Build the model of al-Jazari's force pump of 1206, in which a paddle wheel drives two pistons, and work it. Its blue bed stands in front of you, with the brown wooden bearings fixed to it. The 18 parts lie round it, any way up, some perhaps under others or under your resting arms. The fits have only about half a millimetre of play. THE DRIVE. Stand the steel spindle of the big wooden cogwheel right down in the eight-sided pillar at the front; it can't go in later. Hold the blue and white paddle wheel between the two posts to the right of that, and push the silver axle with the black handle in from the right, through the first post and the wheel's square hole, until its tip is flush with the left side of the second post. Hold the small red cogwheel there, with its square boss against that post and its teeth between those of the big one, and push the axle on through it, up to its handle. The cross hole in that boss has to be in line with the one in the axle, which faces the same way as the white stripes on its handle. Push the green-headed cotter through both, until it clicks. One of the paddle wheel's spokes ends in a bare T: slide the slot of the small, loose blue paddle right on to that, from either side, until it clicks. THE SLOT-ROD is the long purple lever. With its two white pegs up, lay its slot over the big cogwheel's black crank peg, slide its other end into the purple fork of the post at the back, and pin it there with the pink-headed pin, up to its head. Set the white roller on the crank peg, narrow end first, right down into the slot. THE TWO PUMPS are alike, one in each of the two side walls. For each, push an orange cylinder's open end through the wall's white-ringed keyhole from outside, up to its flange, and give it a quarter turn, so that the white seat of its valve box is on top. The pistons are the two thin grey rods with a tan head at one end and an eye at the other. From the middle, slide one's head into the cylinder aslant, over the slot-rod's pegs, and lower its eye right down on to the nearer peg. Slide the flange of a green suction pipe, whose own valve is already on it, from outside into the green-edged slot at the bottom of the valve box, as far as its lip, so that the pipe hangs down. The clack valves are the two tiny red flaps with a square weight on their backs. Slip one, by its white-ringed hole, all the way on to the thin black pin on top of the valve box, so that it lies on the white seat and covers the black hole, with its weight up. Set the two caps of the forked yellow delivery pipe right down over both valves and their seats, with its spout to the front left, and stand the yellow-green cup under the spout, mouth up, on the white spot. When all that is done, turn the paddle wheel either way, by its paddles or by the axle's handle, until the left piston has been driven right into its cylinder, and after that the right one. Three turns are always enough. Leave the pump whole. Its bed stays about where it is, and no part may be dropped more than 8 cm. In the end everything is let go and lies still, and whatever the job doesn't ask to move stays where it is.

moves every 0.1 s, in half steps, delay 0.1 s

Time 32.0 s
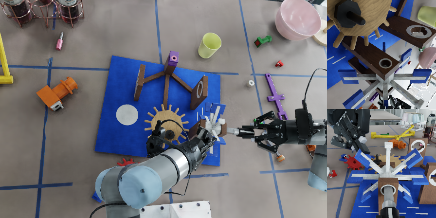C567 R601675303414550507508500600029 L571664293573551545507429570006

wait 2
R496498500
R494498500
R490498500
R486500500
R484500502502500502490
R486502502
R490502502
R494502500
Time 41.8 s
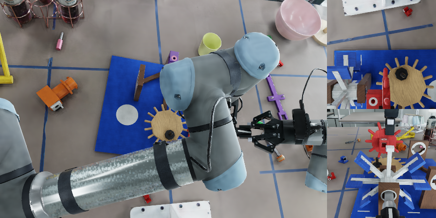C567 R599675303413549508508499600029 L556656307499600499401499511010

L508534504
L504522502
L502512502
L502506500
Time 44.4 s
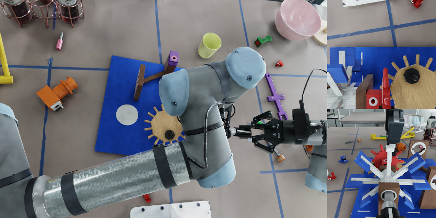C567 R599675303413549508508499600029 L558669308500600499401500510010

L498514502
L498512500
L500510502
L500510504
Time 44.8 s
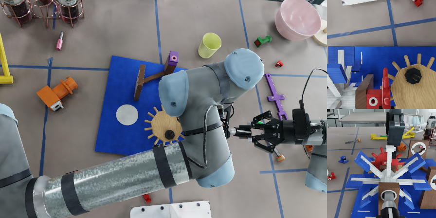C567 R599675303413549508508499600029 L558670309500600499401500510010

L502508504
L502506504
hold
hold
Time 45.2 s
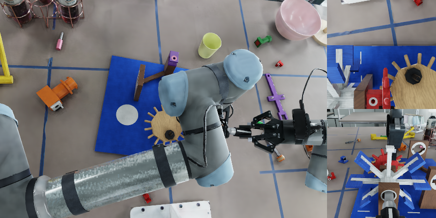C567 R599675303413549508508499600029 L558671309499600499401500510010

hold
hold
hold
hold
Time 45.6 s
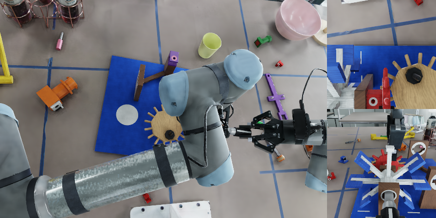C567 R599675303413549508508499600029 L558671309499600499400500510010

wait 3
R498500502
R494500502500500502490
R490500502
R488500502500500504490
R490500500
R492500500
R496500500
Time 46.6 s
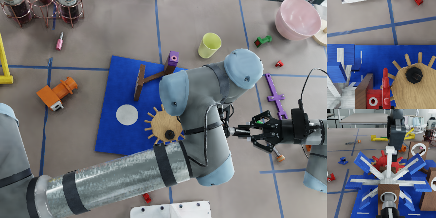C567 R598675303413548508508499600029 L558671309500600499400500510010

hold
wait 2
R492500500
R486500500
R476500502
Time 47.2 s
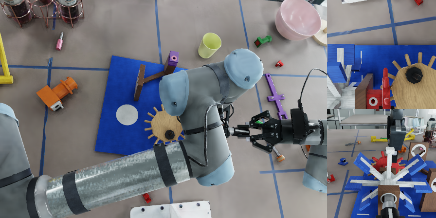C567 R597675303412547508508499600029 L558671309500600499400500510010

R468502503500500502490
R464500503
R464500503
R468500503
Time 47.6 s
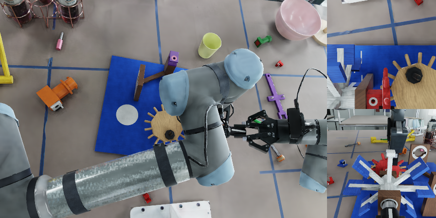C567 R594675303412546508508499600029 L558671309500600499400500510010

R474500503
R482500502
R488500502
R492500502
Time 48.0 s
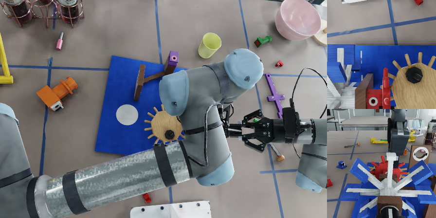C567 R591675304412546508508499600029 L558671309500600499400500510010

R496500500
hold
hold
R498500500502500500519 L498500500500502502520
R498500500502500500519 L498500500500502502520
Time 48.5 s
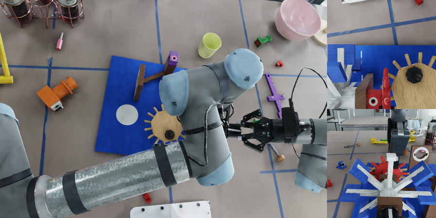C567 R590675304412546508508499600029 L558671309500600499401500510010

R498498500502500500519 L498500500500502500520
R498498500500500500519 L500498500500500500520
R510492500500500500514 L502488498500500500514
R522486498 L502476498
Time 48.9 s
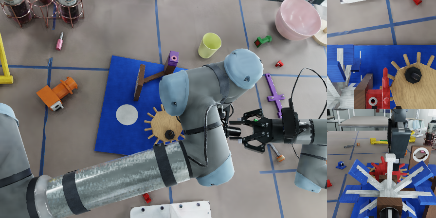C567 R590675304412546508508498600048 L558671309499600499401499511029

R546474497 L502452500
R566462495 L504432500
R592456500500504482500 L504412504500490496500
R612454502499508464500 L504400508498480490500
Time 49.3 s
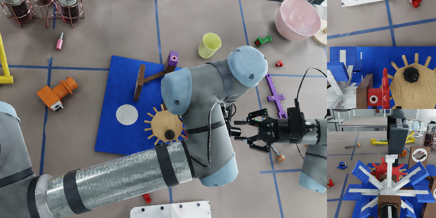C567 R594672303412546508508499600048 L558667309499600499401499511029

R628468521495516434500 L506374524494448478500
R637480537492522410500 L509352540489422468500
R635496553486526394500 L511336566479394458500
R631508563482528386500 L512326586471376451500
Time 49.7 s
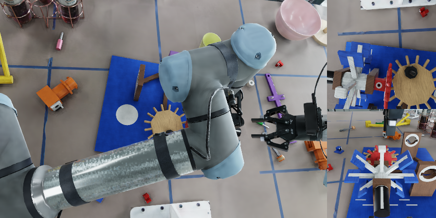C567 R608669306425565512513497599048 L559653311507600497400506493029

R625520569474530383500 L514328604457364449500
R623528572470532381500 L516332616447360447500
R623542570462534381500 L522360610441370451500
R623552570458538379500 L528388601437382457500
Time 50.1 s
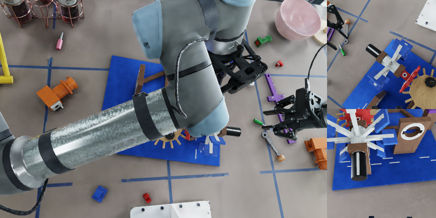C567 R620671313461591512522497597048 L562632323531595492423521440029

R619568556456538387500 L534436575443406465500
R613582544454540395500 L539476553451426473500
R591576528462534415500 L533502531464450483500
R570566513469526437500 L528514517474466489500
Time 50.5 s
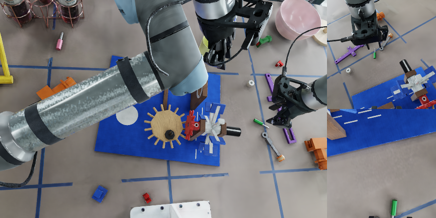C567 R634681321508600498536499593048 L566623333551585488461511409029

R542542505481516462500 L520514508484480494500
R524524502490510480500 L512508504492490496500
R514512500494506490500 L508504502496494498500
R508506500498504496500 L506502500
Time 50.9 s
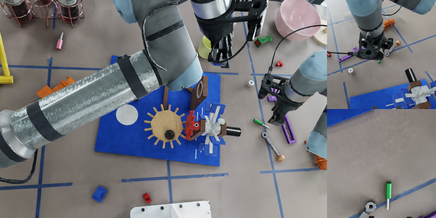C567 R638685322522597489542500591048 L568625335554583487469506405029

R506504500
R504502500
hold
hold
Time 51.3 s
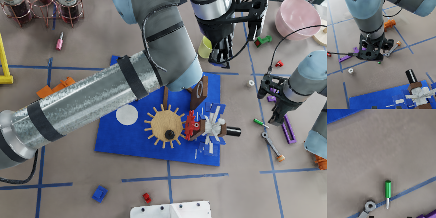C567 R639686322523597489543500590048 L569625335555583487469506405029

hold
hold
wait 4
R502512498500500500477
R504526496500500500477
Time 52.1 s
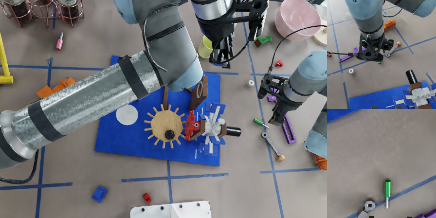C567 R639686322523597489543500590048 L569625335555583487469506405029

R510552494500500500477
R516576490
R518586488500502498492
R520590488
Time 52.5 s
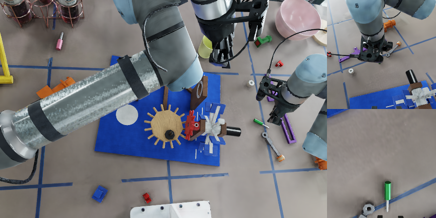C567 R640691321523597489543500590025 L569625335555583487469506405029

R518580488
R516572490
R514556492
R510544492
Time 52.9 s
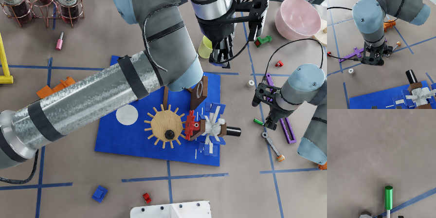C567 R643701320523597489544500590025 L569625335555583487469506405029

R506530494
R504520496
R502512496
R500506498
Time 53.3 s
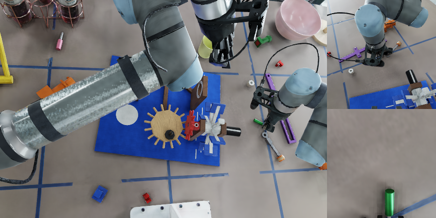C567 R644705320524597489544500590025 L569625335555583487469506405029

R500504498
hold
hold
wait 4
R500500500500500500475
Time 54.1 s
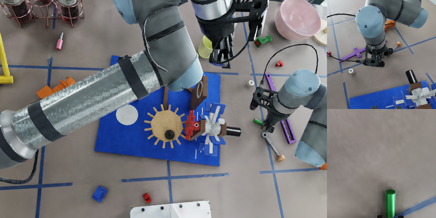C567 R644705319524596489544500590025 L569625335555583487469506405029

R500498500500500500475
R500498500500500500475
hold
R500498500500500500489
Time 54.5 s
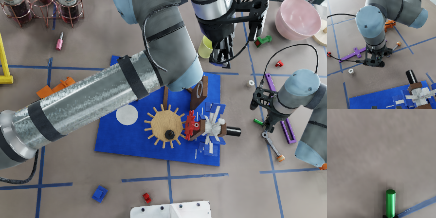C567 R644705319524596489544500590008 L569625335555583487469506405029

hold
R500488500
R500478500
R498446502502498504496
R494416504506498508496
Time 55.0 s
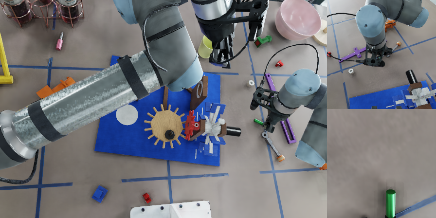C567 R644704319524596489544500590004 L569625335555583487469506405029

R474378507512496520496
R454348509517494530496
R426330515523492542496
R402320518527490551496
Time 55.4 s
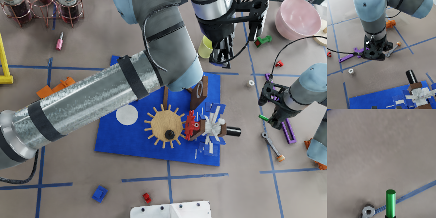C567 R640689320515599494542499591004 L569625335555583487469506405029

R382320520529488557496
R368322521531488559496
R356328523531488563496
R347334525531488565496
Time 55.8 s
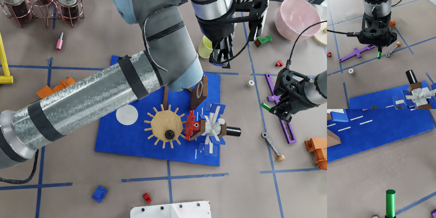C567 R628670322495600505539497592004 L569625335555583487469506405029

R337344527529488567496
R331352529529486569496
R325378532529486569496
R325404536527486567496
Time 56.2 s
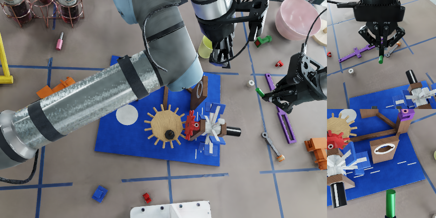C567 R609652325468593516535496594004 L569625335555583487469506405029

R347450537523488556496
R367488533517490546496
R401510524511492532496
R432520519508496522496
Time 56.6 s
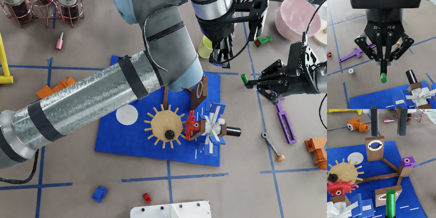C567 R590644330445581522531495595004 L569625335555583487469506405029

R458518511504498514496
R476514506502498508496
R488508504
R494506502
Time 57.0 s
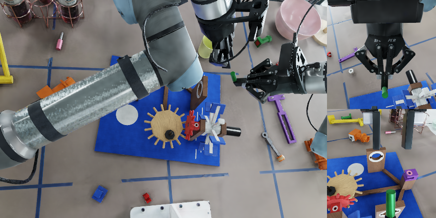C567 R583646332439576523530495595004 L569625335555583487469506405029

R496504502
hold
hold
hold
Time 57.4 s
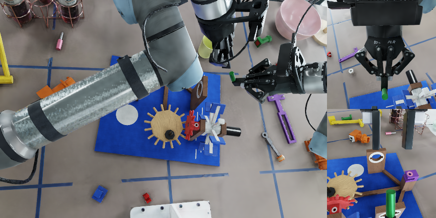C567 R583646332439575523530495595004 L569625335555583487469506405029

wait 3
L506510498
L514522496
L530544493500500504500
L544564487
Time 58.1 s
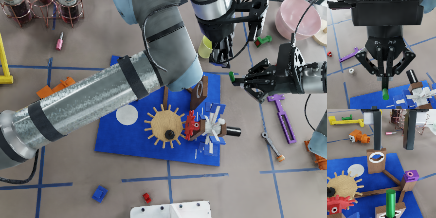C567 R583646332439575523530495595004 L569626335555583488469506405029

L552572487
L554572485
L550564487
L544556487
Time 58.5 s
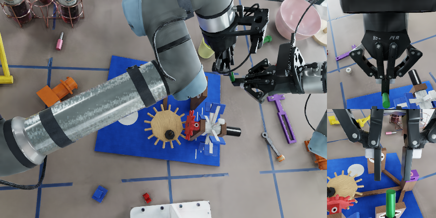C567 R583646332439575523530495595004 L574634334553584487470505405029

L536544491
L530534491
L522522492
L516512494
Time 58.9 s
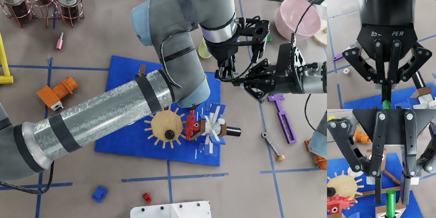C567 R583646332439575523530495595004 L578640333553584487470505405029

L510506496
L508502496
L506500496
L504498498
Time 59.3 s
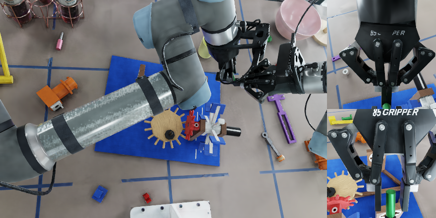C567 R583646332439575523530495595004 L579642332553584487469505405029

hold
hold
hold
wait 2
L498498500502500502470
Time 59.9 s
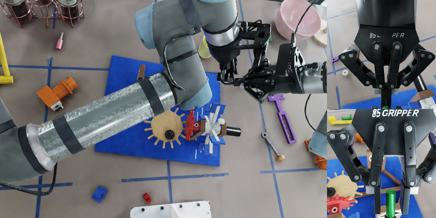C567 R583646332439575523530495595004 L580641332553584487469505405029

L498498500502500502470
L498498500502500500470
hold
L500500500500500500481
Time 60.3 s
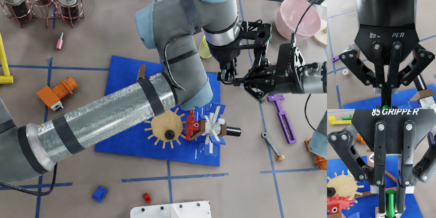C567 R583646332439575523530495595004 L580641332553584488469505405016

L500502500500500500488
L500502500500500500488
L500502500500500500488
R500500498500500500514
R500500498500500500513
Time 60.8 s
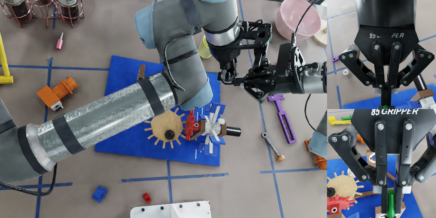C567 R583646332439575523530495595004 L580641332553584488469506405012

R500500498500500500513
R500500498500500500513
R508488496
R516478494
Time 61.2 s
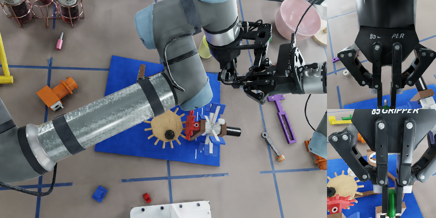C567 R583646332439575523530495595018 L580641332553584488469506405012

R534458489
R550440485
R568428481510490490500 L492492500500498502490
R582424482518480480500 L486482500500496504490
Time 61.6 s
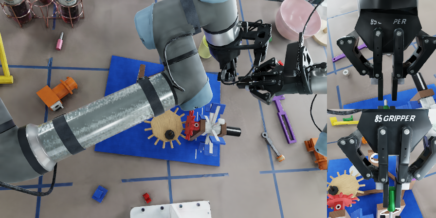C567 R586642330439575523529495595017 L580641332553584488469506405012

R612442494535454461500 L468472489500490514490
R642464507547430443500 L454466479500486522490
R665504531553406429500 L441486449501480536490
R683538552556388419500 L434508419501474548490
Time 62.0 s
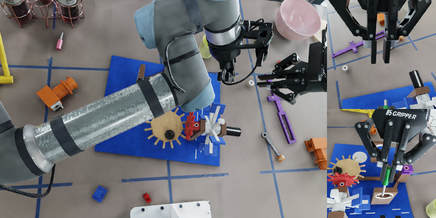C567 R599635329446581523512480597017 L577639331549587489472504404012

R689568568550376419500 L434542387503474558490
R690592580544370419500 L433568367507474566490
R692612590536362421500 L439588373509478566490
R696630596528358423500 L444600385509484564490
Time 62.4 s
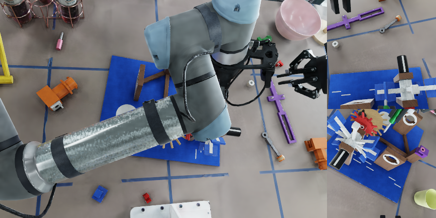C567 R621642336465591521455464582017 L568645317525597495484499401012

R698644596517352426500 L458594415509490552490
R698656594509346430500 L473584439507494540490
R690670582501344436500 L485564464505496526490
R685680570493344442500 L492550480504498516490
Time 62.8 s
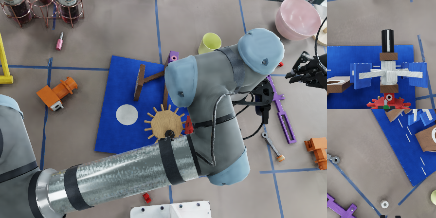C567 R637654345480597515418475552017 L563656308506600498488499401012

R657678547489360452500 L498530490504500508490
R631670527485376460500 L502516496
R598642512485404472500 L502506498
R564608499488432480500
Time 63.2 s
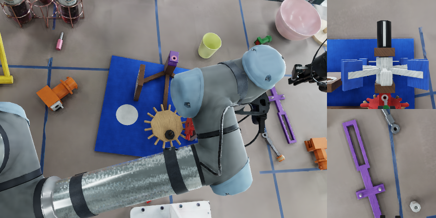C567 R654673351494600506400494502017 L563660306501600500489500401012

R536570497492460490500
R518540496496478494500
R508520498498488498500
R504510500
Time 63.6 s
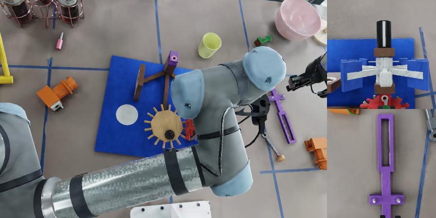C567 R660683350500600501402500480017 L563661306501600500489500401012

R502504502
R502504502
hold
hold
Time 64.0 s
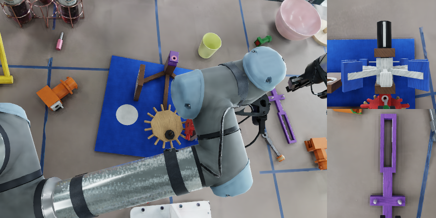C567 R661684350500600500402500478017 L563660306501600500489500401012

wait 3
L500506500500498504490
L500510500502498508490
L500514500502498508490
L504516500502500506490
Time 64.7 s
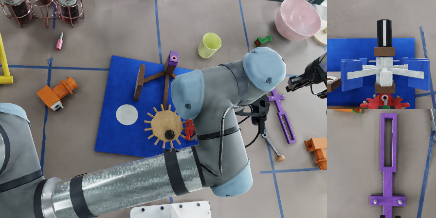C567 R661685350500600500402500478017 L562661306500600500489500401012

L504516500
L504516500
L504510500
L504508502
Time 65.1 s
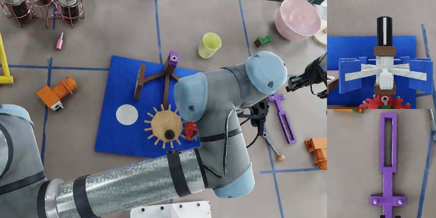C567 R661685350500600500402500478017 L563663306498600501489501401012

L502504500
hold
hold
hold
R502508492500500500522 L502506500
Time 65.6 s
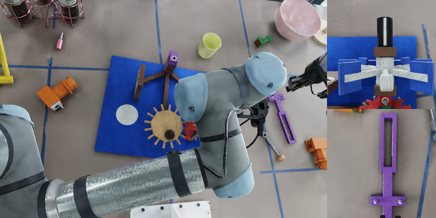C567 R661684350500600500402500478017 L563664306498600501489501401012

R502516484500500500522 L500510500
R507536470500500500522 L500516500
R507554460500500500522 L500520500
R509572458500500498508 L498526500
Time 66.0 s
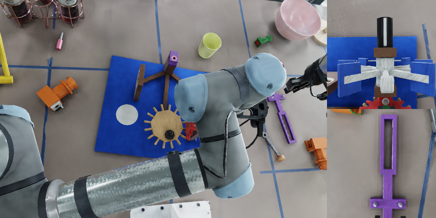C567 R661687348500600501402500478040 L563665306498600501489501401012

R511586460 L498528500
R509586470 L498528500
R506584480 L498526500
R504574488 L498524500
